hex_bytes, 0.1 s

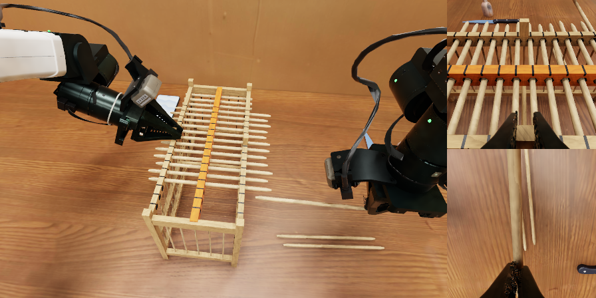R 243 353 191, 1 100 1, 11 -1 99, 5. L -87 336 335, 90 42 -10, -11 0 -99, 12. Camera 523, 1 75 66, 100 -2 0

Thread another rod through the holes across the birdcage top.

82C8027FF7EF80080FFFF800800800800800800FFF
